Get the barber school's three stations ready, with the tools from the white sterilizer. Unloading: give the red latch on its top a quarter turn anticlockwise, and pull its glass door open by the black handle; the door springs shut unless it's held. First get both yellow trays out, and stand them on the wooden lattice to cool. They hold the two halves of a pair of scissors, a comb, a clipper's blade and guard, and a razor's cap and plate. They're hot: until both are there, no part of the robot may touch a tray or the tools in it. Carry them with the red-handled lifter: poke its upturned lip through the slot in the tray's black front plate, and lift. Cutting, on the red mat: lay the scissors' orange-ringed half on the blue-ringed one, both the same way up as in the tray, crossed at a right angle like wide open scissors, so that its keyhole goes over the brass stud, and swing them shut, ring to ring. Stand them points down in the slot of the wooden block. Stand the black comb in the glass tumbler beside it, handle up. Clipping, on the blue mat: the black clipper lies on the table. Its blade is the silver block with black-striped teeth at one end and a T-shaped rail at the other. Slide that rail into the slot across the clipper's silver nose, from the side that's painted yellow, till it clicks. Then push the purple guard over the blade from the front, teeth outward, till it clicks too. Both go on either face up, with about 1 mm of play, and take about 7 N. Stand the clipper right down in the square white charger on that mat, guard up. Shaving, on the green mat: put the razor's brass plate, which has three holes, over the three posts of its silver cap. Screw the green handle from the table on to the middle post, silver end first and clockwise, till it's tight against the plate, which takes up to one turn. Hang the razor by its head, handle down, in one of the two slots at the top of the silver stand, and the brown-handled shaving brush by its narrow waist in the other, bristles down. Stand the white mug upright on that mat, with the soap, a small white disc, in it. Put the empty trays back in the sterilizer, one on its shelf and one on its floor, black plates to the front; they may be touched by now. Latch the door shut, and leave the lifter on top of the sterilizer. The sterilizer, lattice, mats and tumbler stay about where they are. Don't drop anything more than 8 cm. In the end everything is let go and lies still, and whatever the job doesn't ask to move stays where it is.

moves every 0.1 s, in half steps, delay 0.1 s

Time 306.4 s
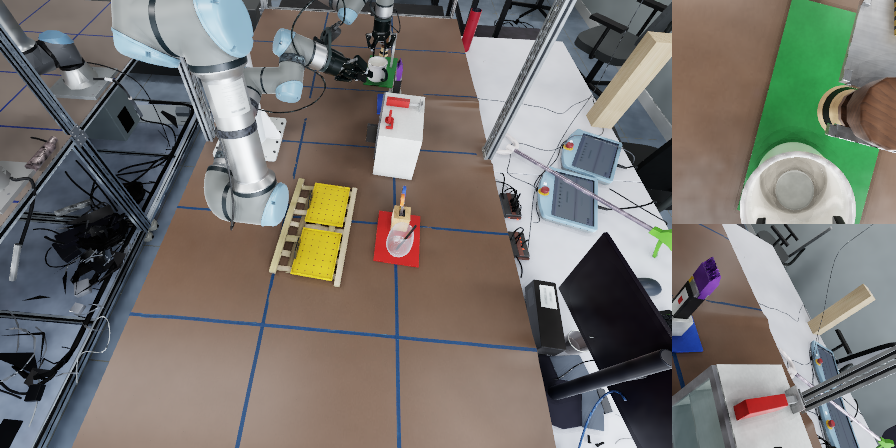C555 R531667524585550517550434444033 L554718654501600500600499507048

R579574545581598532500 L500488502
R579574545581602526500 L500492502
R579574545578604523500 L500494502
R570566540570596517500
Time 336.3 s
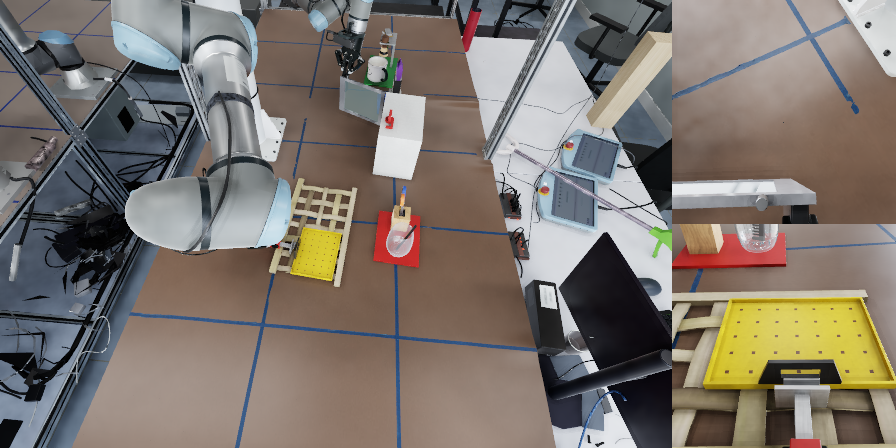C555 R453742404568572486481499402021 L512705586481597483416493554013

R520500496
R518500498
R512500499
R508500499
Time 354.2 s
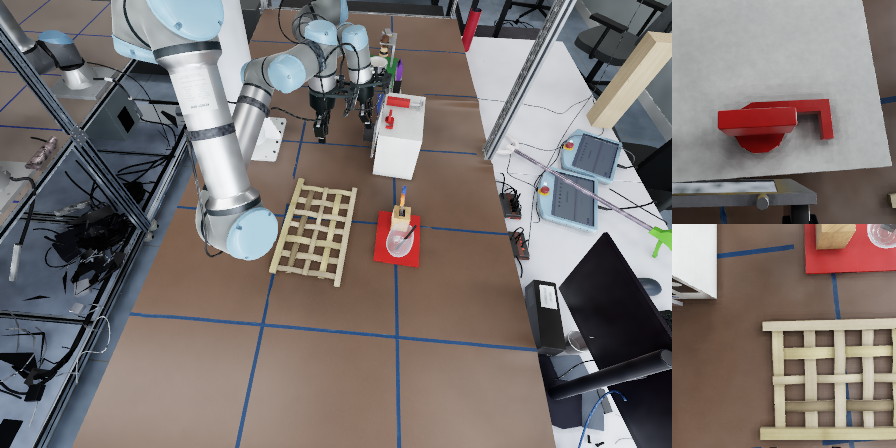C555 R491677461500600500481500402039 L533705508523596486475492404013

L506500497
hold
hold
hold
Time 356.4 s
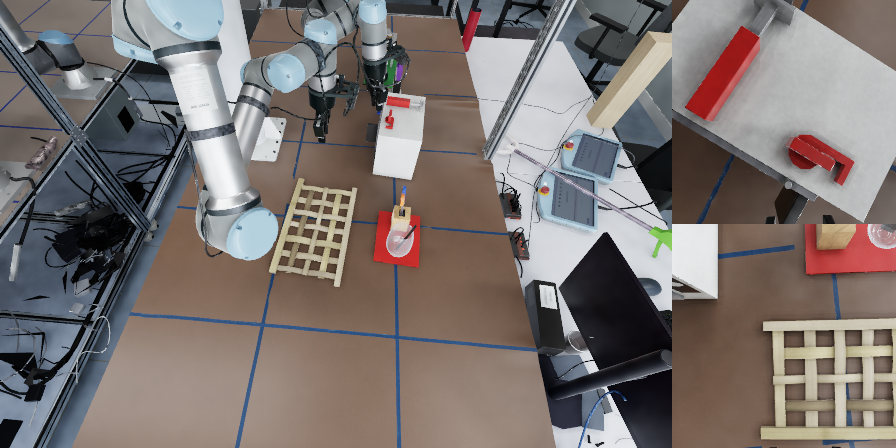C555 R491677461500600500481500402039 L540684510513599493549488414035

L564488502498350526500
L560502502500360524500
L548532501502388518500
L538556500501414514500
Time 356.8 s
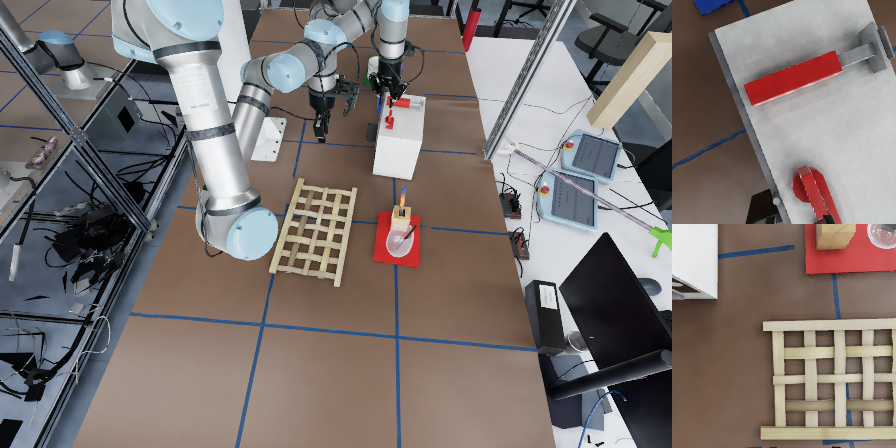C555 R491677461500600500481500402039 L547683511505600498588495452035

L526566498501446508500
L516568498501468506500
L508554497500484502500
L502544498500492502500
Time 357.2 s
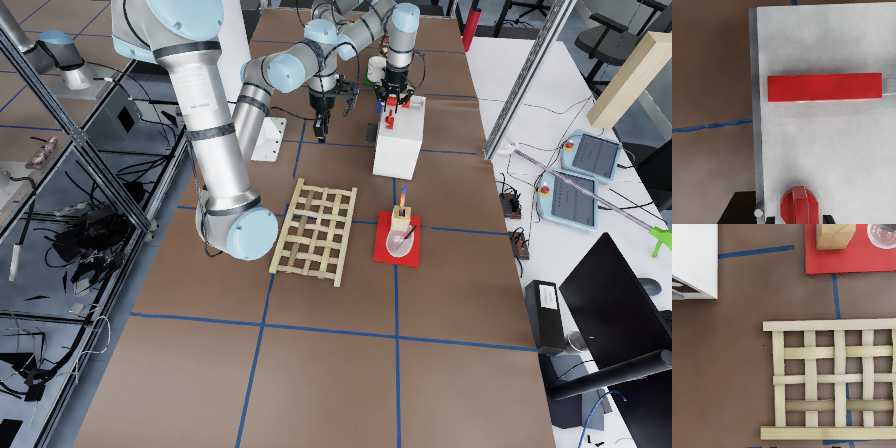C555 R491677461500600500481500402039 L551690510501600499598499479035

L500536500
L500528500
L500520500
L498514500
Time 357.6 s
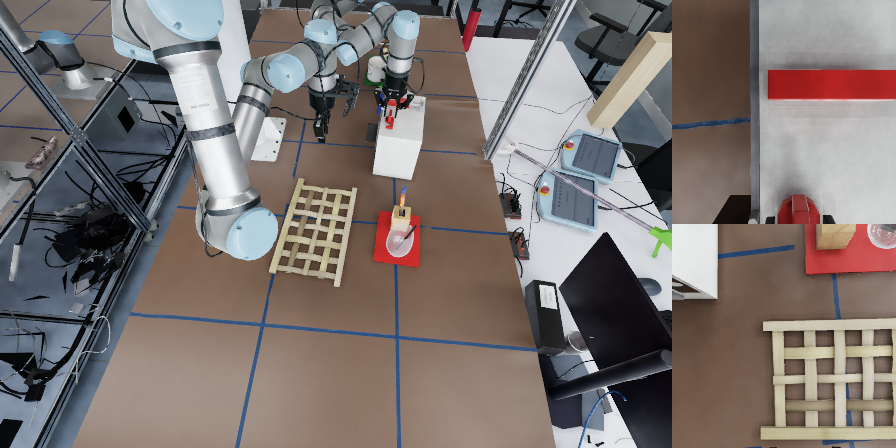C555 R491677461500600500481500402039 L551694510500600499598500481035

L498508500
L498506500
L498504500
hold
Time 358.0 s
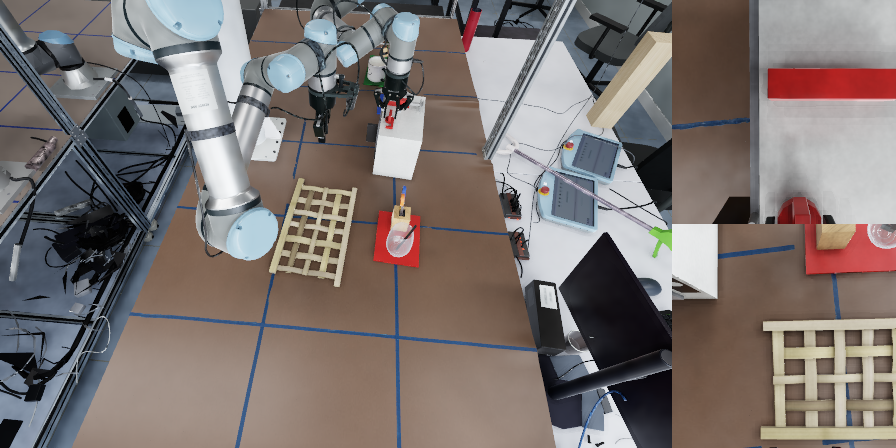C555 R491677461500600500481500402039 L551695510500600499598500481035

hold
hold
hold
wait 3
L502498500500500500465
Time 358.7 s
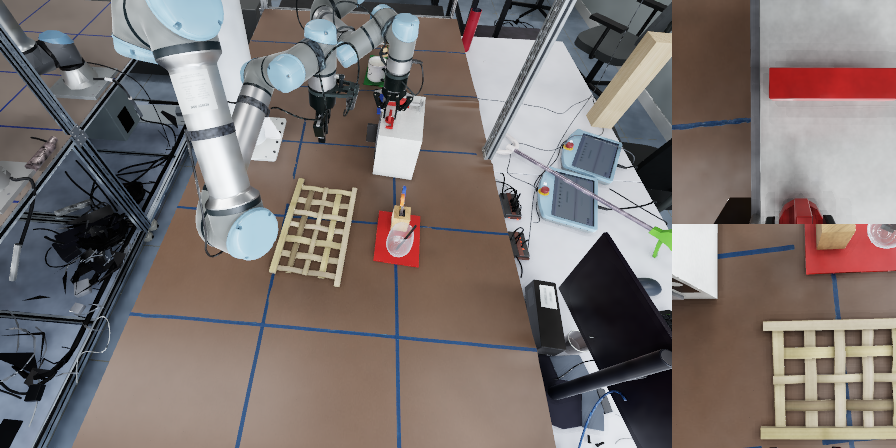C555 R491677461500600500481500402039 L551696510500600499598500481035

L502498500500500500465
L502498500500500500465
hold
L502498500500500500479
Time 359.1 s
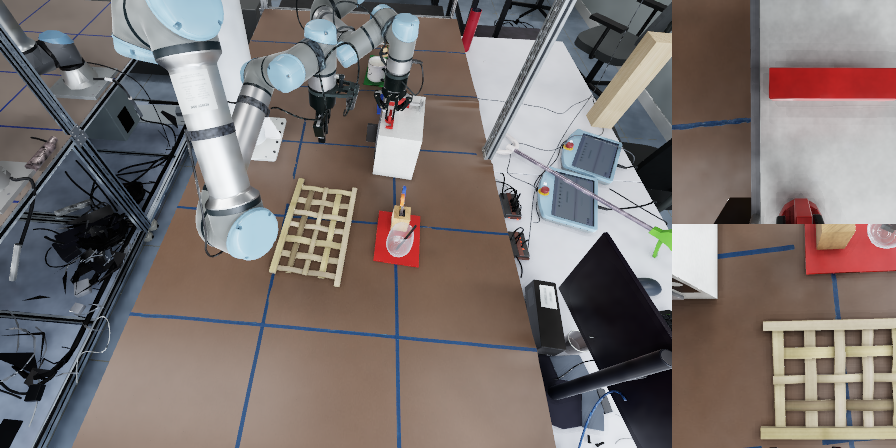C555 R491677461500600500481500402039 L551696510500600499598500481016

L500498500500500500489
L500498500500500500489
L500498500500512500489
L500498500500522500490
L500498500500548500490
L500498500500570500490
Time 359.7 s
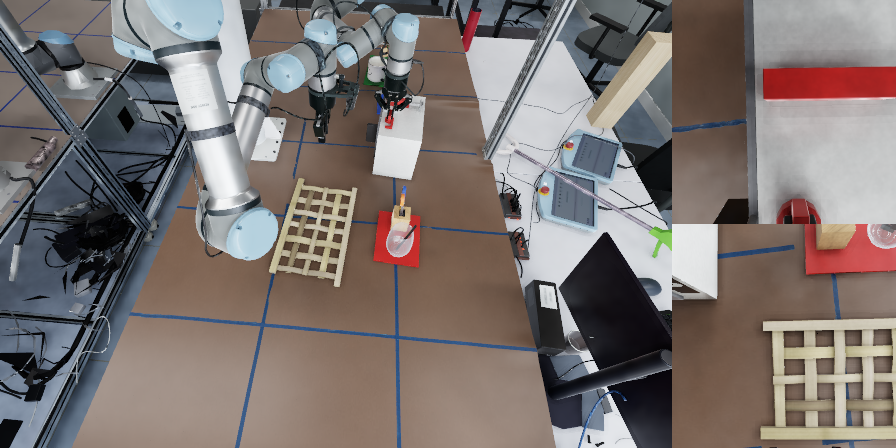C555 R491677461500600500481500402039 L551696510500600499597499475011

L500498500500590500490
L500498500500602500490
L500498500500610500490
L500498500502612500490
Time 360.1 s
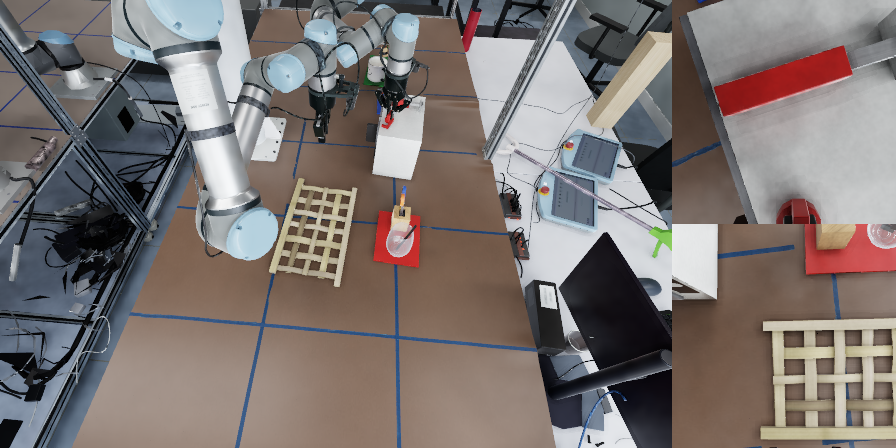C555 R491677461500600500481500402039 L551696510500600499584499446011

L500498500502614500490
L500498500502616500490
L500498500502616500490
L500498500500616500490
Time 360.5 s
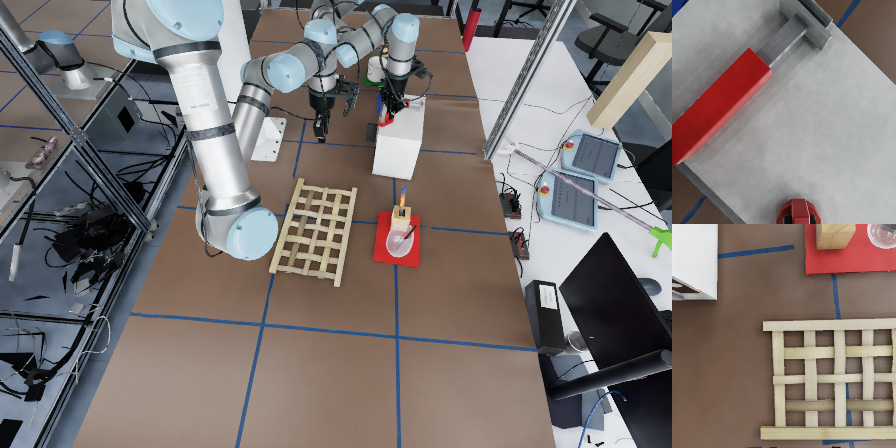C555 R491677461500600500481500402039 L551696510500600499550499413011

L500498500500604500490
L500498500500594500490
L500498500500576500490
L500498500500562500490
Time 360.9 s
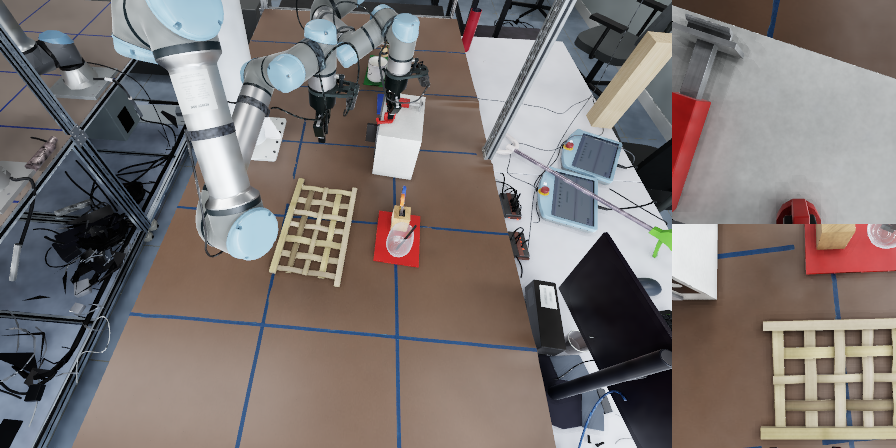C555 R491677461500600500481500402039 L551696511500600499508499400011

L500500500500544500490
L500500500500532500490
L500498500500522500490
L500498500500516500490
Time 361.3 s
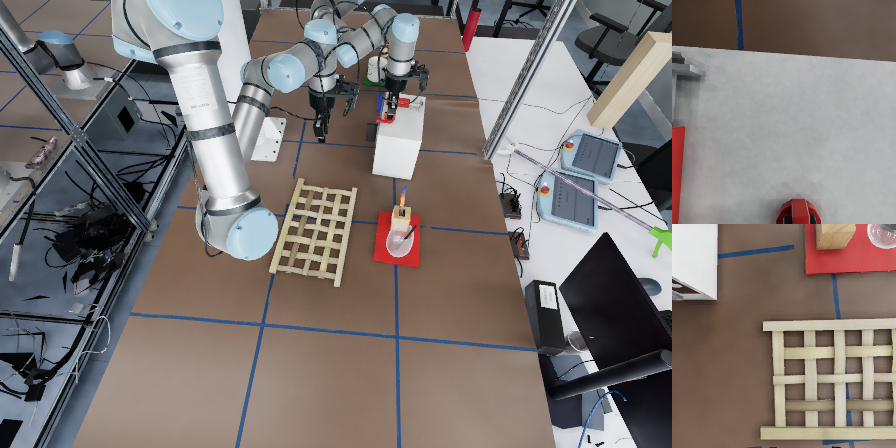C555 R491677461500600500481500402039 L551696511500600499486499401011

L500498500500510500490
L500498500500506500490
hold
hold
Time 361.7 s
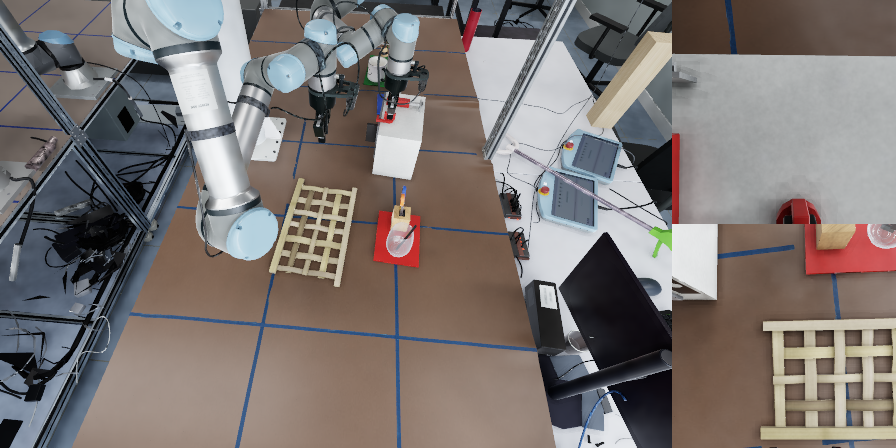C555 R491677461500600500481500402039 L551696511500600499481499402011

hold
L500498500500502500520
L500498500500502500520
L500498500500502500520
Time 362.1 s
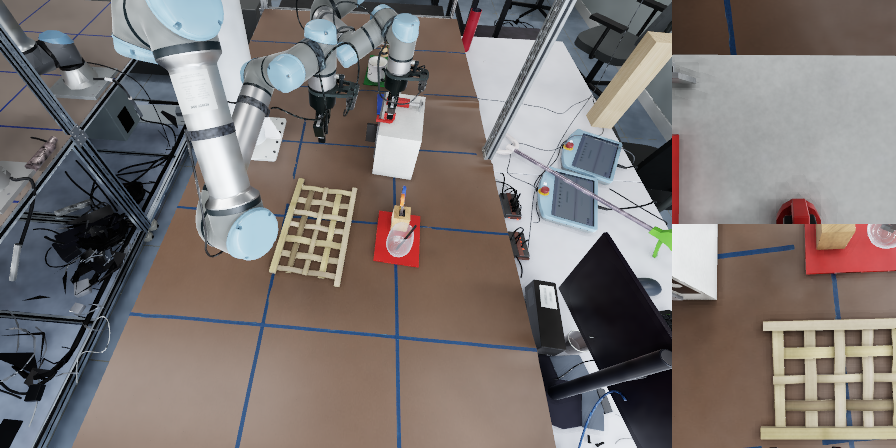C555 R491677461500600500481500402039 L551696511500600499481499402011

L500498500500500500520
L500486500500500500510
L500474500
L500442500
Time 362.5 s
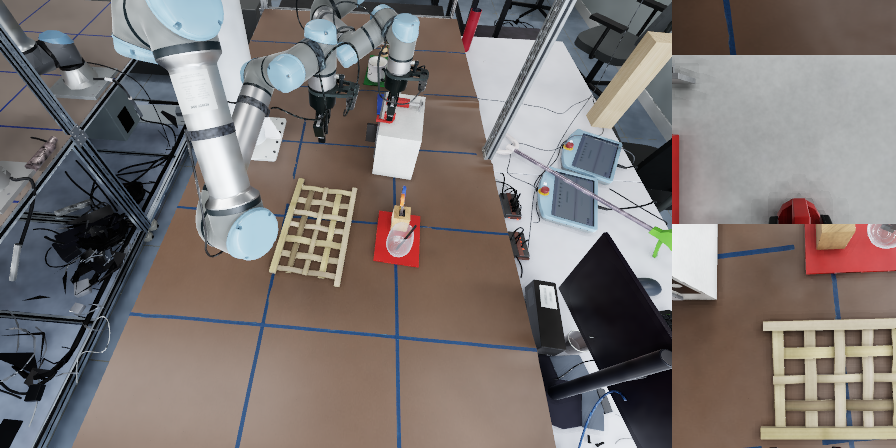C555 R491677461500600500481500402039 L550695511499600499480499402031

L502412500
L502396498
L502392498
L502406498
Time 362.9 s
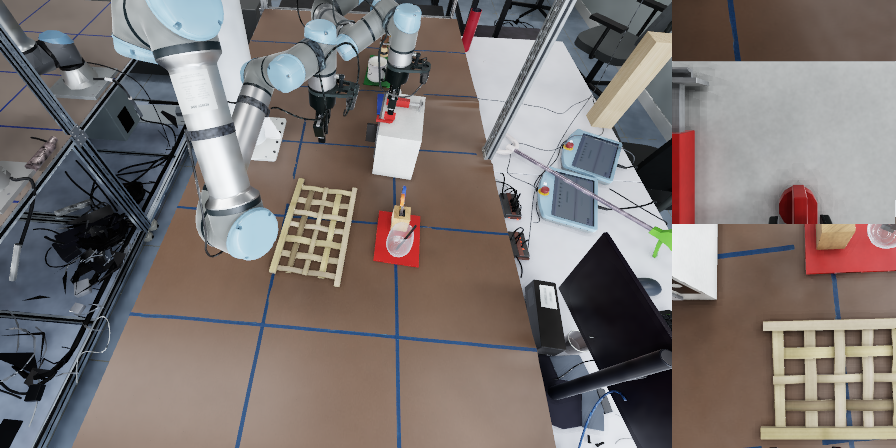C555 R491677461500600500481500402039 L550688511499600500480500402031

L500420498
L500440498
L500454498
L502466498
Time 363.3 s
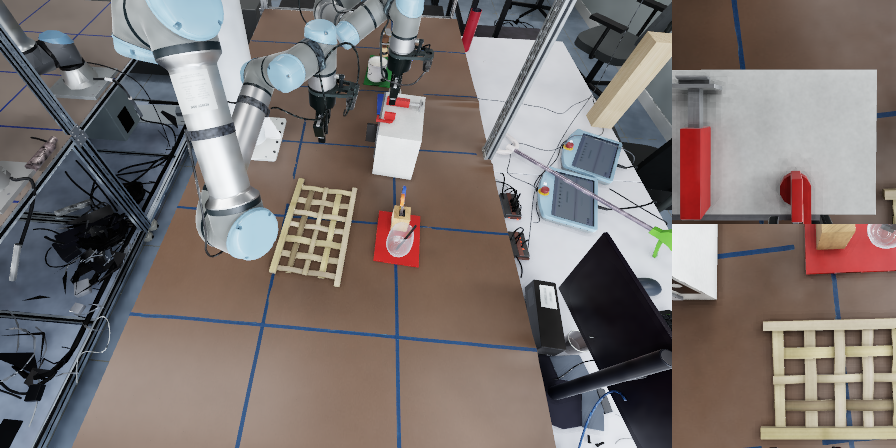C555 R491677461500600500481500402039 L550678511499600500480500402031

L502472498
L502480498
L502486498
L502490498
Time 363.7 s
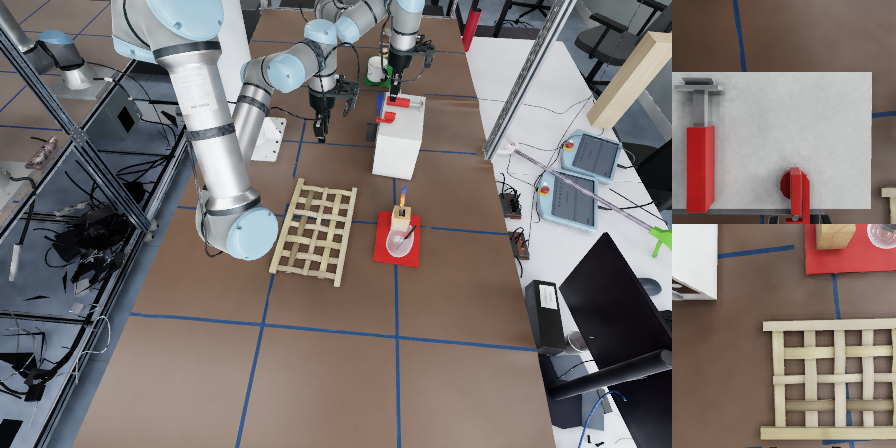C555 R491677461500600500481500402039 L551675511499600500480500402031

L502492498
L500492498
L500494498
hold
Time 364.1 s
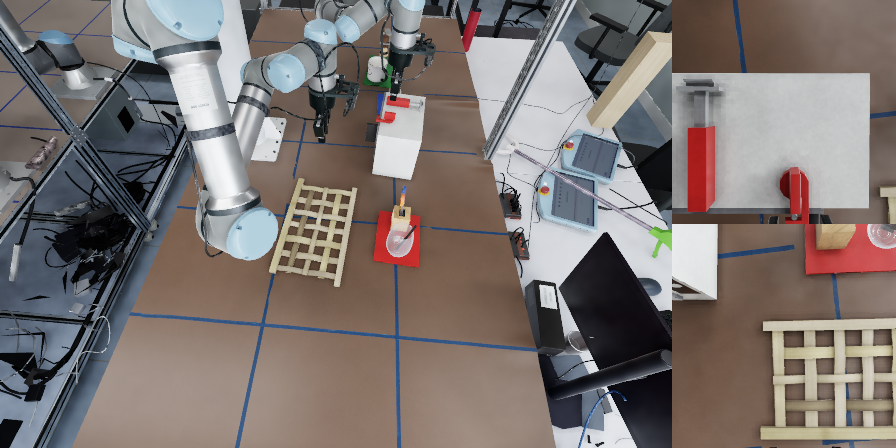C555 R491677461500600500481500402039 L551675511499600499480499402031

hold
hold
hold
hold
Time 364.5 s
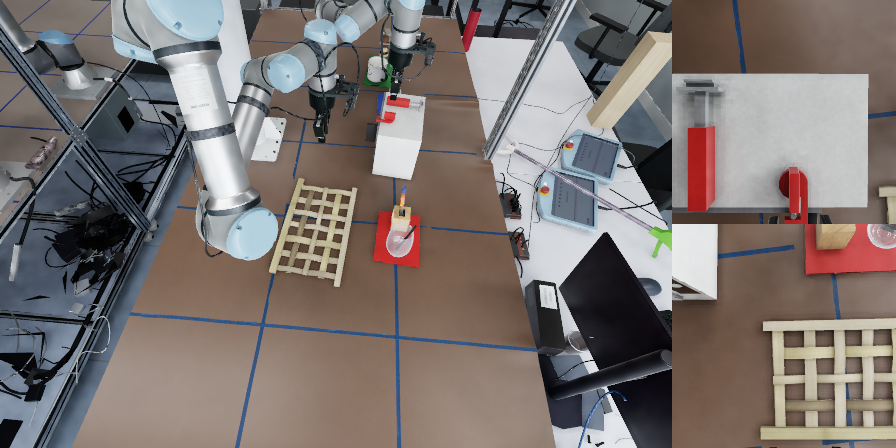C555 R491677461500600500481500402039 L551674511500600499480499402031

hold
hold
hold
hold
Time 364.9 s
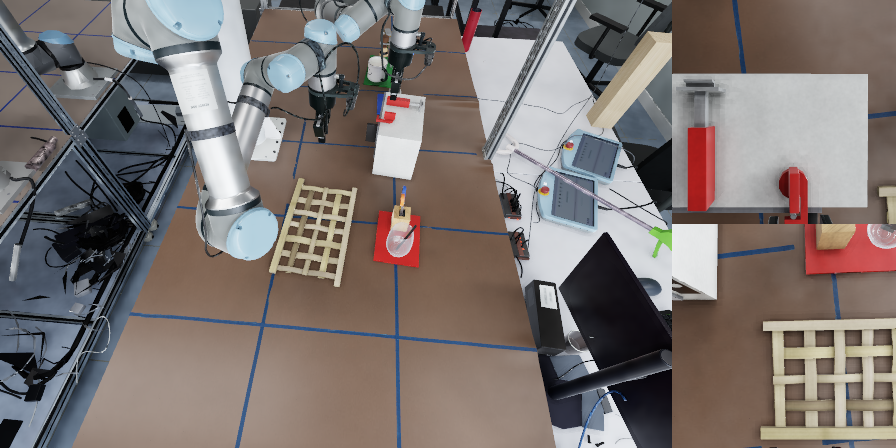C555 R491677461500600500481500402039 L551674511500600499480499402031

hold
hold
hold
hold
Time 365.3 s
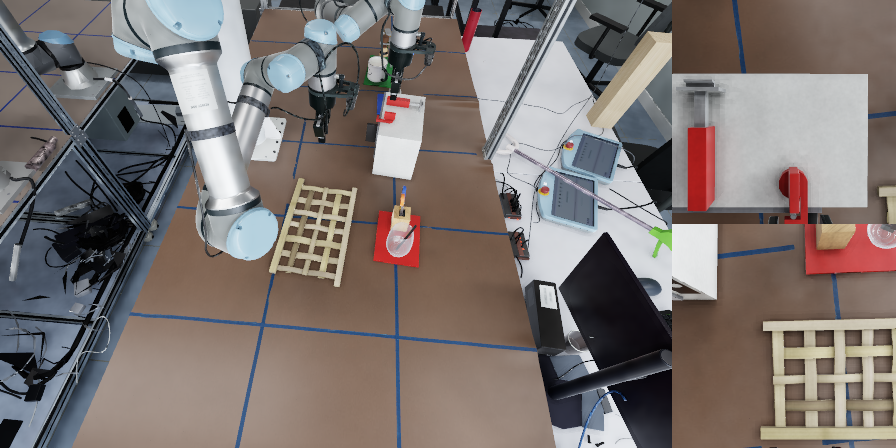C555 R491677461500600500481500402039 L551674511500600499480499402031

done
